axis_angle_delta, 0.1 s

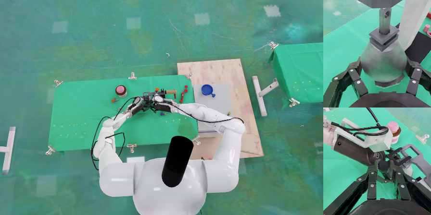R 467 113 220, 34 75 -57, 88 -47 -9, 25. L 547 129 73, 62 -54 -56, -67 -74 -2, 80. Camera 55 30 1415, 30 -1 -95, -3 -100 0

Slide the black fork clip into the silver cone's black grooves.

right position: 0.0 0.0 0.0; rotation: 0.46 -0.02 -0.89 0.1; gripper: 0.0
left position: 0.1 -0.1 0.5; rotation: -0.73 0.36 0.59 0.4; gripper: 3.9
